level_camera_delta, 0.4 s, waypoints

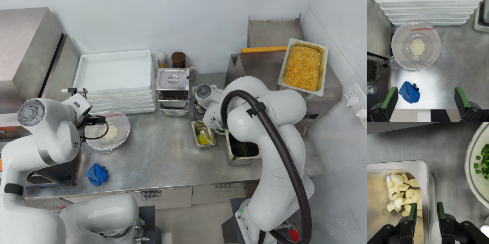R 132 1024 740, 16 91 39, 9 38 -92, 37. L -389 704 439, -4 89 46, 100 1 8, 91. Camera 1099, -2 85 53, 100 2 0

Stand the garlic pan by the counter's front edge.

R497501500499500501499
